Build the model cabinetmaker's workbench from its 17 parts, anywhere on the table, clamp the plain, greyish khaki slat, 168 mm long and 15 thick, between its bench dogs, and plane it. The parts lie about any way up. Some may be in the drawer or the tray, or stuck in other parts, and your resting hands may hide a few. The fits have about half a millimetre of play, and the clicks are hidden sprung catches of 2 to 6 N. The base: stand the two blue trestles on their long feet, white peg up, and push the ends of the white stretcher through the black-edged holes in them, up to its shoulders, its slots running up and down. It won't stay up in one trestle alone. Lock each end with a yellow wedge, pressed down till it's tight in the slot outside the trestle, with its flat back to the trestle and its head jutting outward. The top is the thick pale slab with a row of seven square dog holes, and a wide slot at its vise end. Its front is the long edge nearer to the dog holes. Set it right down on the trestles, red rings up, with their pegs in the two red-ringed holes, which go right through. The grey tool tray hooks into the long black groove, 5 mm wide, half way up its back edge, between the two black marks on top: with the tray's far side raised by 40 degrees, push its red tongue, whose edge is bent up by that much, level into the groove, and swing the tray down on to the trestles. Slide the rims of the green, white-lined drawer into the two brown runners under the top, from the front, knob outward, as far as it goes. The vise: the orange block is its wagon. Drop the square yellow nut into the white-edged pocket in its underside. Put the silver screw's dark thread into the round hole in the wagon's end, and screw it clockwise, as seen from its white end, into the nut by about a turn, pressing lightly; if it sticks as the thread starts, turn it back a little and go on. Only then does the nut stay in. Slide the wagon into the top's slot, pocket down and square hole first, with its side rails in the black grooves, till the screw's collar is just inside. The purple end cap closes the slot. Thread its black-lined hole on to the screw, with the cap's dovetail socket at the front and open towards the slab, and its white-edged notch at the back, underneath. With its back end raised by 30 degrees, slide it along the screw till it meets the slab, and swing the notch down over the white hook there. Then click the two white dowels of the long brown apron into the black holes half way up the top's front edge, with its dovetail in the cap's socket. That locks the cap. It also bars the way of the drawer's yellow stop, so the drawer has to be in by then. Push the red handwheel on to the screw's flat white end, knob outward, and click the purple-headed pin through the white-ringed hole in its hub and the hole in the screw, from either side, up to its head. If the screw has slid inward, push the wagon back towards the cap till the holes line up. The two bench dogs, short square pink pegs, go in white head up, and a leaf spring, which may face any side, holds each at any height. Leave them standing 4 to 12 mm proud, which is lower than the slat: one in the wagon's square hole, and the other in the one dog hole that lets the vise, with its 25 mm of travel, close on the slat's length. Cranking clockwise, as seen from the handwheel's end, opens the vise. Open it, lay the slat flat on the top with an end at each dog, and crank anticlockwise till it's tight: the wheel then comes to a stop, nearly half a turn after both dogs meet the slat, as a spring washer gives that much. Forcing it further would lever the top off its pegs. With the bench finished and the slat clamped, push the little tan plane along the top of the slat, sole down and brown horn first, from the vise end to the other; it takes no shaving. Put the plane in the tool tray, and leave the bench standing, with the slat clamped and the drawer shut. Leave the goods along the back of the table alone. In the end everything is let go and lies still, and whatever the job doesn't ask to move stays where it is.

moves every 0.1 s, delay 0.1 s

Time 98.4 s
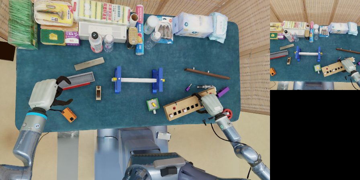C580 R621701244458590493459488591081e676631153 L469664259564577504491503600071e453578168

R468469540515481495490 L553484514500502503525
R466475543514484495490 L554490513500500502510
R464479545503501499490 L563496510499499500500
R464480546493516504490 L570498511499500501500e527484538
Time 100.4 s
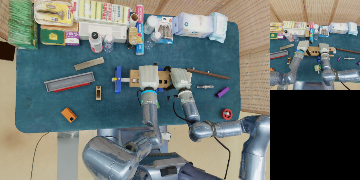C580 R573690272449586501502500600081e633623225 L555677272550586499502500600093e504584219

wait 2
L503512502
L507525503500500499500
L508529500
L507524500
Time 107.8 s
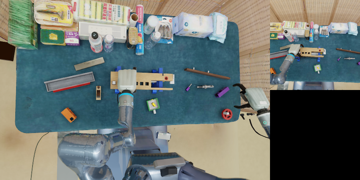C580 R666680251462592503489492599098e676607146 L535691270550587500501500600082e491595223

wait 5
L500506500
L500511500499499501490
L500513499
L499513500
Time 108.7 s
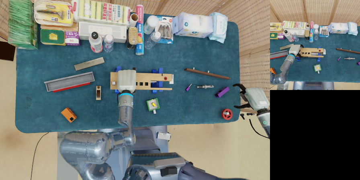C580 R666680251462592503489492599098e676607146 L535694270550587499500501600082e492597224

L499508500
L500503500
hold
hold
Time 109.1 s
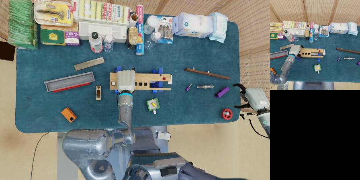C580 R666680251462592503489492599098e676607146 L535697270549587499500501600082e492600225

hold
L501502500
L501504500
L501506500
L500507500
L499506500
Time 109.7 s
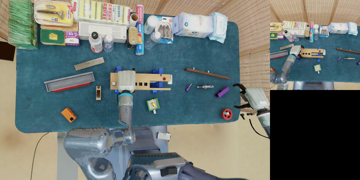C580 R666680251462592503489492599098e676607146 L535699270549587499500501600082e493601225

L500506500
L500504500
hold
hold
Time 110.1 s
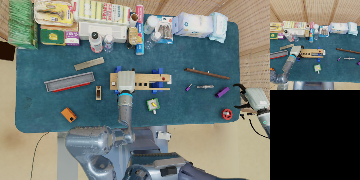C580 R666680251462592503489492599098e676607146 L535700270549587499500501600082e493603226

hold
L500503500
L500505500
L500503499
hold
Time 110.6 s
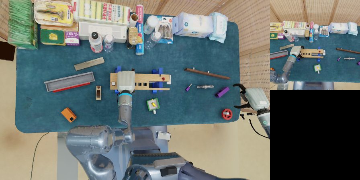C580 R666680251462592503489492599098e676607146 L535701270549587499500501600082e493604226

hold
hold
L500501499500500500528
L500500499500500500528
L500500500499500500522
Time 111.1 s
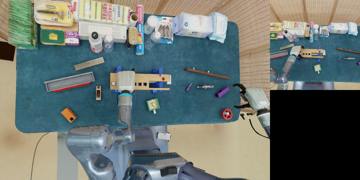C580 R666680251462592503489492599098e676607146 L535701270549587500500500600094e493604226

L500502499499500500506
L500502499
L500501499
L499500499
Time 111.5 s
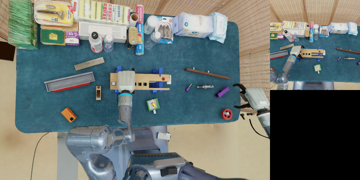C580 R666680251462592503489492599098e676607146 L535701270549587500500501600096e493604226

hold
L496490500
L493479501
L477472502501501501500
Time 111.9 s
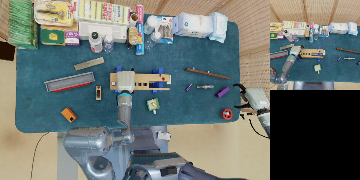C580 R666680251462592503489492599098e676607146 L534697270549587500500500600097e489600224

L462471500501502502500
L447479494504506506500
L444487487506510509500
L444495477508514514500
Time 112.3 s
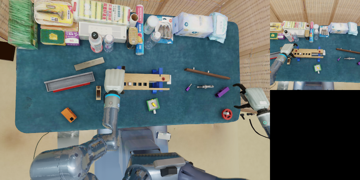C580 R666680251462592503489492599098e676607146 L518688269544590500506496600097e478591216

L446496472511517516500
L449497467512518517500
L450497465513519518500
L452498464513518519500
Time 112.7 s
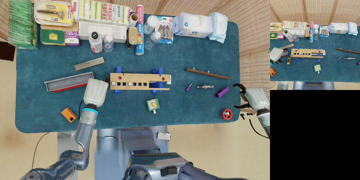C580 R666680251462592503489492599098e676607146 L495687257522597507532486594097e461590204

L452499463513517520500
L454499462514512522500
L453500461515508525500
L456503461515506524500
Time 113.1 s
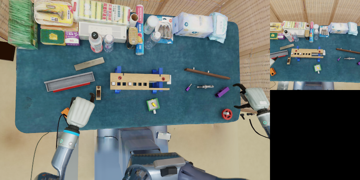C580 R666680251462592503489492599098e676607146 L474686241491596525556484581097e451596193

L456505461516506524500
L460510461516506524500
L463514461516505524500
L475527465515505522500
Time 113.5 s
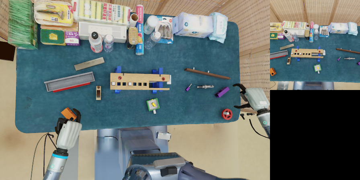C580 R666680251462592503489492599098e676607146 L455689225459577548569492572097e443612180

L485538469515505521500
L507548481510503513500e510563464
L524552492505501506500e517556474
L528552498503501504500
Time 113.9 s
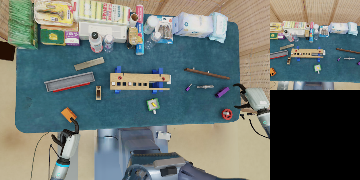C580 R666680251462592503489492599098e676607146 L454709215444553564575499566097e445640164

L526550500502501503500
L514538504
L502527507
L497512505
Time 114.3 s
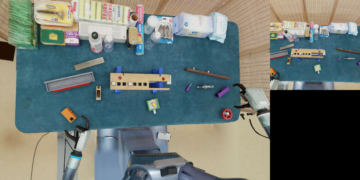C580 R666680251462592503489492599098e676607146 L460724216444551565576500565097e452655160

L500504501
hold
hold
L499503501500499501460
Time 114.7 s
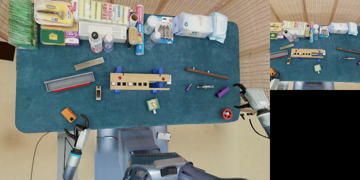C580 R666680251462592503489492599098e676607146 L460726217443550565575500566097e455657160

L498505502500499501460
L496508504500500500482
L495510505
L494512506
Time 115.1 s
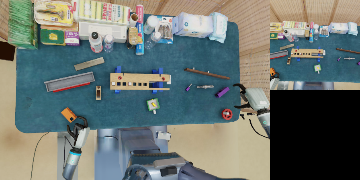C580 R666680251462592503489492599098e676607146 L459728218443550565575500566060e457660160

L494514507
L495511505
L497507503
L498503501
